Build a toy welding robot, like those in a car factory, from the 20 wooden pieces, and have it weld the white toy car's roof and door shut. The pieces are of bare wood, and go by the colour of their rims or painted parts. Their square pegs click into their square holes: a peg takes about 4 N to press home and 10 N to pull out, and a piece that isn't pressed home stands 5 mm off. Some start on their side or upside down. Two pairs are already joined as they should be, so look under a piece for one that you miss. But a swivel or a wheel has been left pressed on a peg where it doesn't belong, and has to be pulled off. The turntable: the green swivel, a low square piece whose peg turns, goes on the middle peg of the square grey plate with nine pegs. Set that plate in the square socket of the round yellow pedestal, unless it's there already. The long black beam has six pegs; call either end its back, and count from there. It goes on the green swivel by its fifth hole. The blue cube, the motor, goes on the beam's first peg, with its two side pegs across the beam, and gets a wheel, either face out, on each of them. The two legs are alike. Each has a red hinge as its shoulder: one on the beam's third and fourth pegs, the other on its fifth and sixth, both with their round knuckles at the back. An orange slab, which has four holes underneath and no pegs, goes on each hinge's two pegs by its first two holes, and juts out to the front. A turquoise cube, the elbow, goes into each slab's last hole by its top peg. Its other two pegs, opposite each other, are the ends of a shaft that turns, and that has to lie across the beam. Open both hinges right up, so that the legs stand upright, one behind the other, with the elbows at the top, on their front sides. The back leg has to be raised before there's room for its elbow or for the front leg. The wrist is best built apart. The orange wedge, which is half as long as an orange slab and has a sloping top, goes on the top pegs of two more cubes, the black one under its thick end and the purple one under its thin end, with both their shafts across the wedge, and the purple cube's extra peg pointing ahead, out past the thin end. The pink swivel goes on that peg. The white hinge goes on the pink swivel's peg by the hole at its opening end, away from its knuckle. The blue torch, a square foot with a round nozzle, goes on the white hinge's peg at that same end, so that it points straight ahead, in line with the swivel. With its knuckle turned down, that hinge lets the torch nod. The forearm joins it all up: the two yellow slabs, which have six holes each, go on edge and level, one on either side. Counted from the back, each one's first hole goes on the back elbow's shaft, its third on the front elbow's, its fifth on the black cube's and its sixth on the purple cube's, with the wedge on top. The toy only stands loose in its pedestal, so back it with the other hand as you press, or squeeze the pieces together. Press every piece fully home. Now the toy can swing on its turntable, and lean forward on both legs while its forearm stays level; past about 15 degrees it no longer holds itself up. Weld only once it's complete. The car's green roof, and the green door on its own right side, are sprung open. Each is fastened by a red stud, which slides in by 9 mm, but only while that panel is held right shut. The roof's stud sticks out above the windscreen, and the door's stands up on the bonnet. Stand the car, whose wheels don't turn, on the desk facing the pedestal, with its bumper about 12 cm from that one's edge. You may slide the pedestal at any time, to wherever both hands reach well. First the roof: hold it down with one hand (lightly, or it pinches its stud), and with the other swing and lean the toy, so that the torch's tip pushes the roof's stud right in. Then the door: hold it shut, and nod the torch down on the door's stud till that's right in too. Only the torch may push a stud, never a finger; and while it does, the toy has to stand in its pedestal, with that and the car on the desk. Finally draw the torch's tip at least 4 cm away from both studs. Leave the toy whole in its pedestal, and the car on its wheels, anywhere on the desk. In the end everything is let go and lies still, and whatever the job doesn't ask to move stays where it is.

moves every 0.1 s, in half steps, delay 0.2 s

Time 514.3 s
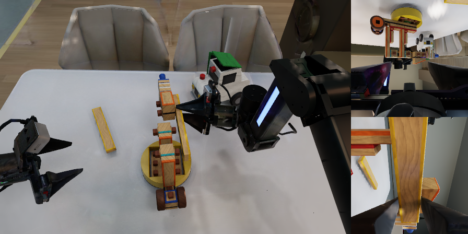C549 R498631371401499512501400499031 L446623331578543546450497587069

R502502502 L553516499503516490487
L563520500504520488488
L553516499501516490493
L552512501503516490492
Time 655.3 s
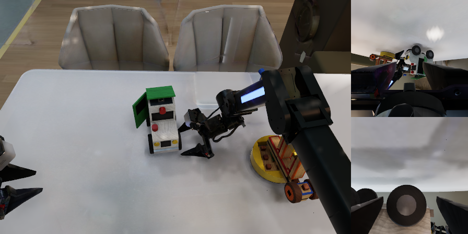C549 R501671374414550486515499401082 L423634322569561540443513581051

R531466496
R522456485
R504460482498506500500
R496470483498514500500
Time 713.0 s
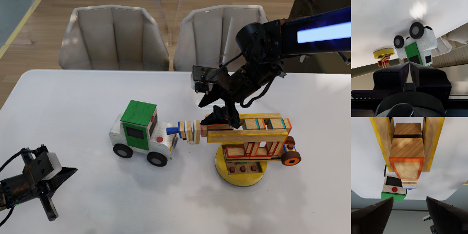C549 R513618357439579501500502400050 L440641333566545560448470580000

R573494486 L453484461486486498500
R571494485498498498500 L454482466488486498500
R571494485 L468486471492490499500
R573496484 L477488477494496497500
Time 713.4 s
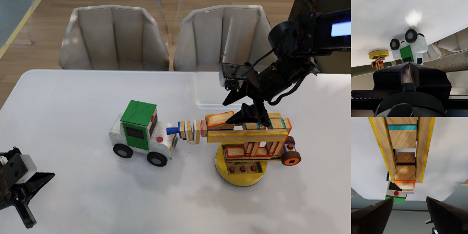C549 R529615356439580502499502400050 L428636327559550564438476575000

R571498485 L483490480
R569496485 L492494485
R571494483 L503496492
R569496485 L504496497
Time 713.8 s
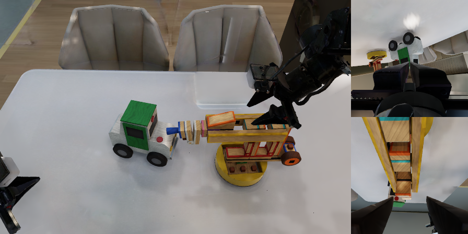C549 R543615354440580502499502400050 L422634323556551565435478573000

R560496486 L504496497
R550498487 L504496497
R542498487 L504496497
R534498488 L504498499
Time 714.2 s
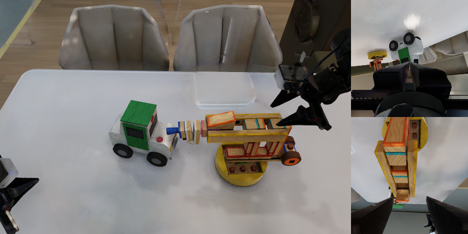C549 R554613353440580502499503400050 L422634323556551565436479573000

R528500490
R519500490
R515500492
R515500492
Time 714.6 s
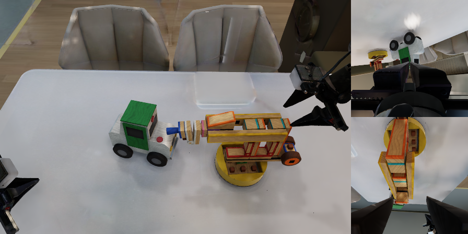C549 R562613352440580502500503400050 L423634323557551564436479574000

R517500492
R517500490
R517500490
R513502492
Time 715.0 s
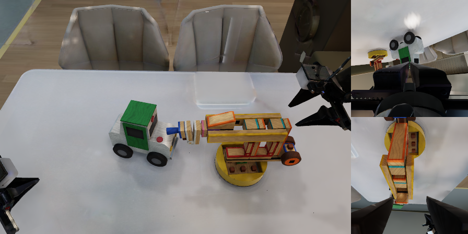C549 R564612352439580503500503400050 L423634323557551564436479574000

R507504493
R503504492494498497500
R503504492494498497500
R501504492
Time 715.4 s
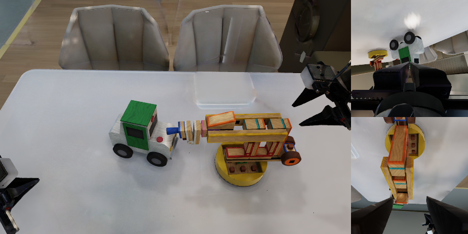C549 R566612351439579503500503400050 L423634323557551564436479574000

R501504492
R501502494
hold
hold
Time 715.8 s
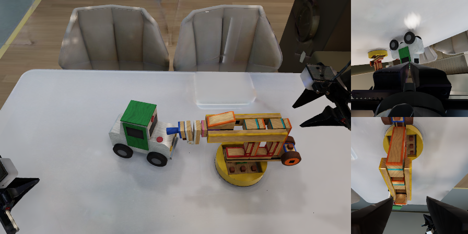C549 R566612351440580501501502400050 L423634323557551564436479574000

hold
hold
hold
hold
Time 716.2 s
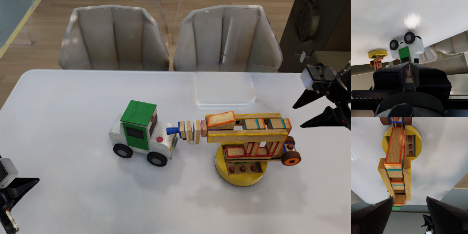C549 R566612350440580500501501400050 L423634323557551564436479574000

hold
hold
hold
hold
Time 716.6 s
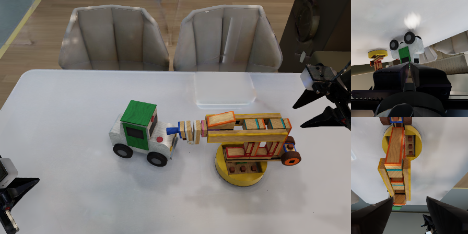C549 R566612350440580500501501400050 L423634323557551564436479574000

hold
hold
hold
hold
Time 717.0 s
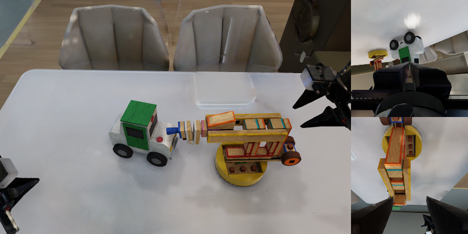C549 R566612350440580500501501400050 L423634323557551564436479574000

done
